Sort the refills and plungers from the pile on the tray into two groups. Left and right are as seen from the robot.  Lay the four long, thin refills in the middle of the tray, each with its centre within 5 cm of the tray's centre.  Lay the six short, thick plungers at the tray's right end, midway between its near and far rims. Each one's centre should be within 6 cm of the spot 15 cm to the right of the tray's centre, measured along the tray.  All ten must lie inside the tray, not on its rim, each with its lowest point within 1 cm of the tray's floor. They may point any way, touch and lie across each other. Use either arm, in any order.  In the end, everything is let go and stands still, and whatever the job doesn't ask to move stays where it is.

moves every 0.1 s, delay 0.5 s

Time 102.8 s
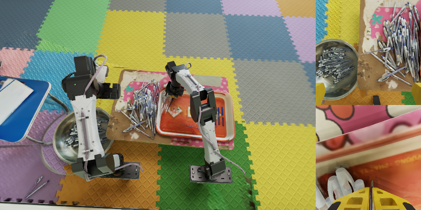C563 R528743387499600502592502460002 L446669351504588548600499494094

R502521492494500499500
R502521492494500499500
R502499490496500499500
R502477489498500500500
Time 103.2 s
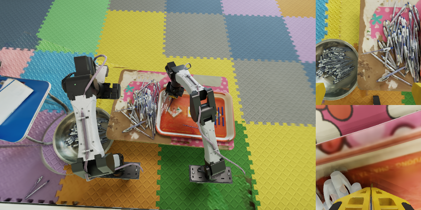C563 R528744387499600501592501460000 L446669351504588548600499494094

R514469481
R523460477
R518461486504500502500
R511466498506500503500
R504477502505499503500
R502485500503499502500
R501485501503499502500
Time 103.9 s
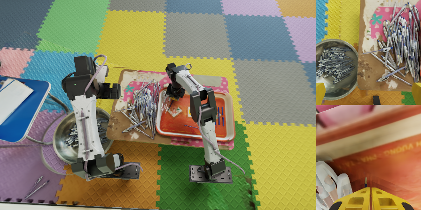C563 R531742380502600494592496460000 L446669351504588548600499494094

R501484502503500502500
R501485502503500502500
R500487502503500502500
R499493500
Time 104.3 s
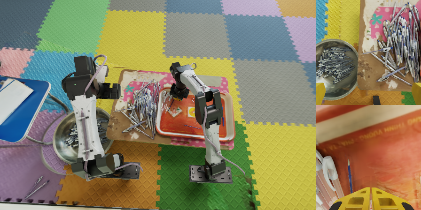C563 R534738379501600496592497460000 L446669351504588548600499494094

R499499499
R499502499
R499502499
R500502499
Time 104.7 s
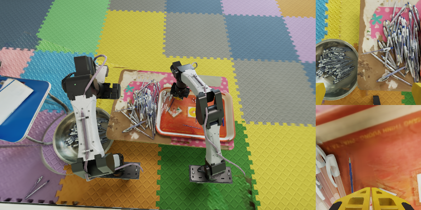C563 R534734380500600499592500460000 L446669351504588548600499494094

R500502499
R500502499
hold
hold
